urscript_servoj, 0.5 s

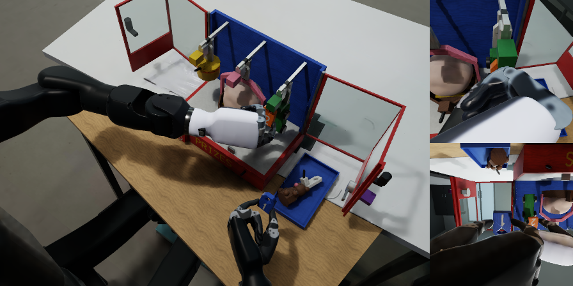R joints -16 -55 32 -14 -124 6 -25, 428 -224 149, 98 7 -20, -7 100 1, 28, tips -22 105 164, -24 153 181, -27 98 112, -47 103 114, -63 103 107. L joints -67 17 -64 13 106 -5 -5, 570 -110 195, 81 -6 -58, -3 -100 7, 29, tips 48 108 158, 49 161 162, 42 111 102, 62 113 95, 78 117 89. Camera 156 -340 821, 40 37 -84, 68 -74 0
servoj([-0.2736, -0.9518, 0.5657, -0.2525, -2.1606, 0.1045, -0.4359]) # right
rq_move(155) # right
set_thumb([-0.022, 0.105, 0.164]) # right
set_index([-0.024, 0.153, 0.181]) # right
set_middle([-0.027, 0.098, 0.112]) # right
set_ring([-0.047, 0.103, 0.114]) # right
set_little([-0.063, 0.103, 0.107]) # right
servoj([-1.1754, 0.2994, -1.1095, 0.2217, 1.8518, -0.0870, -0.0872]) # left
rq_move(155) # left
set_thumb([0.048, 0.108, 0.158]) # left
set_index([0.049, 0.161, 0.162]) # left
set_middle([0.042, 0.111, 0.102]) # left
set_ring([0.062, 0.113, 0.095]) # left
set_little([0.078, 0.117, 0.089]) # left

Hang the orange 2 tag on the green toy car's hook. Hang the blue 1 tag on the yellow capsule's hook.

servoj([-0.2736, -0.9518, 0.5652, -0.2525, -2.1616, 0.1045, -0.4367]) # right
rq_move(255) # right
servoj([-1.1785, 0.2801, -1.1094, 0.3028, 1.8596, -0.0625, -0.0203]) # left
rq_move(255) # left
